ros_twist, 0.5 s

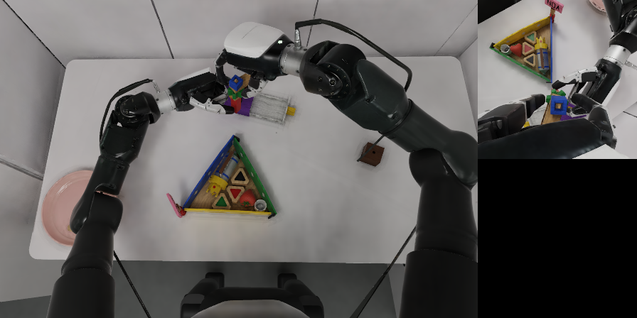R 492 14 273, -17 25 -95, 56 82 12, 36, tips -12 124 171, -9 182 169, -14 119 104, -35 126 109, -55 129 107. L 499 15 183, -59 -80 -8, 81 -59 -1, 14, tips 2 132 172, 0 169 169, 10 120 106, 31 124 110, 49 127 105. Camera 150 -7 849, 32 2 -95, -2 -100 -3

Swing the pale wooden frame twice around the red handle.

right_twist: {linear: {x: 0.026, y: -0.021, z: 0.026}, angular: {x: -0.16, y: -0.28, z: 0.21}}
right_gripper: {position: 0.042}
right_thumb: {thumb_x: 0.000, thumb_y: 0.000, thumb_z: 0.000}
right_index: {index_x: 0.000, index_y: 0.000, index_z: 0.000}
right_middle: {middle_x: 0.000, middle_y: 0.000, middle_z: 0.000}
right_ring: {ring_x: 0.000, ring_y: 0.000, ring_z: 0.000}
right_little: {little_x: 0.000, little_y: 0.000, little_z: 0.000}
left_twist: {linear: {x: -0.027, y: 0.046, z: -0.062}, angular: {x: 0.05, y: -0.04, z: 0.05}}
left_gripper: {position: 0.000}
left_thumb: {thumb_x: 0.000, thumb_y: 0.000, thumb_z: 0.000}
left_index: {index_x: 0.000, index_y: 0.000, index_z: 0.000}
left_middle: {middle_x: 0.000, middle_y: 0.000, middle_z: 0.000}
left_ring: {ring_x: 0.000, ring_y: 0.000, ring_z: 0.000}
left_little: {little_x: 0.000, little_y: 0.000, little_z: 0.000}
